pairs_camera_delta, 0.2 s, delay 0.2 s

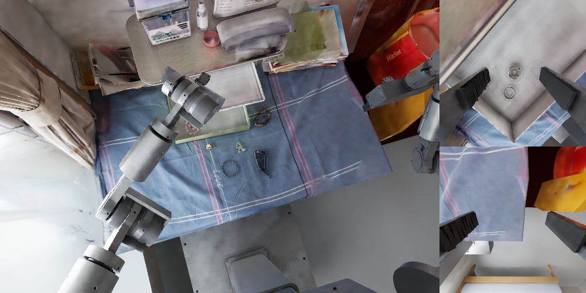R 513 -138 1048, 1 20 98, 95 -30 5, 96. L -48 -165 1012, 18 -9 98, 85 52 -11, 70. Camera 1198, 0 -20 -98

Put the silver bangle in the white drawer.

L: position x=-8 y=+10 z=-12 rotation rx=-0.5 ry=+0.3 rz=+1.4 grip=-1
